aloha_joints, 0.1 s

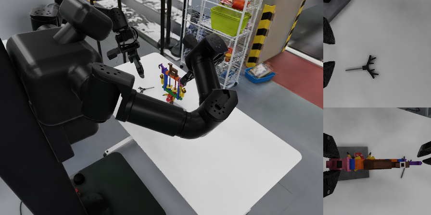R joints -68 -40 59 -107 -12 55 76, 468 -57 251, -4 50 -86, 100 8 0, 18. L joints -85 66 -91 -110 -66 -59 -32, 428 241 138, 26 -17 -95, 47 88 -2, 30. Camera -163 -689 924, 45 57 -69, 79 -61 1
[-1.484, 1.148, -1.590, -1.917, -1.149, -1.027, -0.555, 0.32, -1.195, -0.693, 1.038, -1.874, -0.213, 0.960, 1.321, 0.19]

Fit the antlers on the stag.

[-1.392, 1.116, -1.639, -1.807, -1.166, -0.913, -0.586, 0.32, -1.195, -0.693, 1.038, -1.874, -0.213, 0.960, 1.321, 0.00]
